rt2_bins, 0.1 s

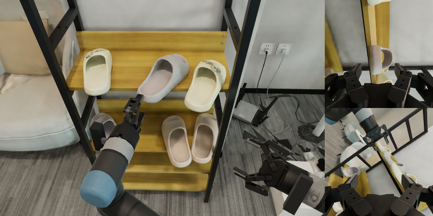R 524 -206 828, 53 85 0, 48 -30 83, 85. L 658 82 872, 97 -23 -6, 5 -3 100, 65. Camera 151 -9 1401, 69 3 -72, 4 -100 -1

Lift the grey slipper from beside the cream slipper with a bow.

0 128 128 128 128 128 128 0 132 127 127 128 128 128 60
